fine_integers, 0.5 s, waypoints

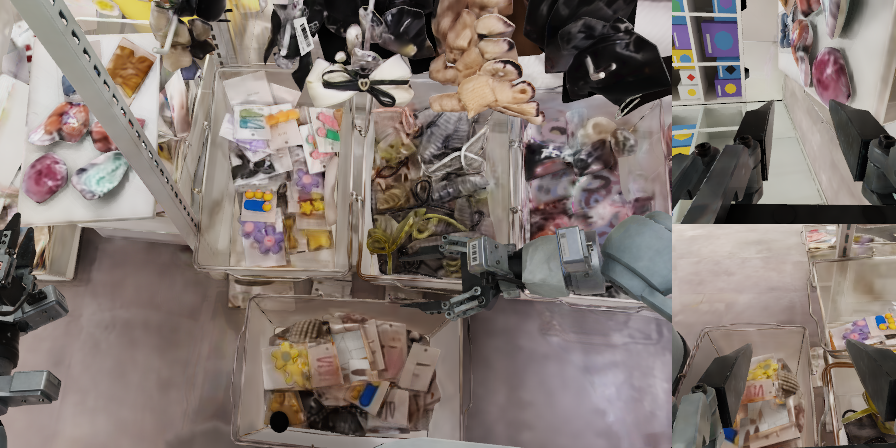R 319 -10 271, -7 89 -46, 100 8 0, 64. L 337 511 296, 97 13 -22, -21 -7 -98, 36. Camera 103 64 1082, 34 3 -94, 10 -100 0
31916,-1032,27078,-14743,-15966,-8989,6393,33724,51135,29578,-14698,12327,-10341,3576

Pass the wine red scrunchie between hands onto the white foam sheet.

done
